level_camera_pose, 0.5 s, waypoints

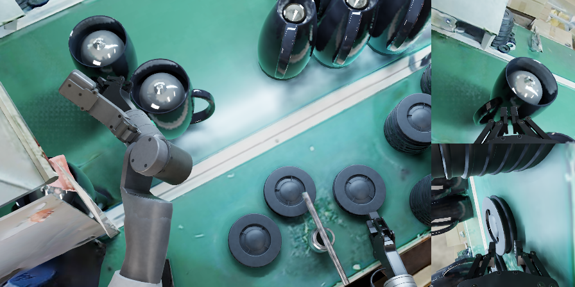R 332 1054 147, -17 42 89, 8 91 -41, 27. L -212 846 370, -51 47 72, 64 -34 69, 5. Camera 1087, 0 96 29, 100 0 0
R583764287483542589508591459027 L447712343449547572564466569005

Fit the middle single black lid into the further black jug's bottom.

R583766287483542589508591459027 L447711343449547572564466569005
